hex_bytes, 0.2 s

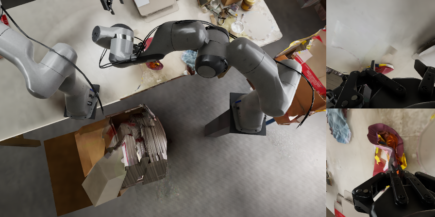R -118 1078 560, 49 86 16, -79 52 -34, 9. L -248 989 790, 25 93 -28, 49 13 86, 88. Camera 1147, 0 98 22, 100 0 0

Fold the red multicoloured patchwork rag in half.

7FA8408257DD7F5807FF5800800800800800800005
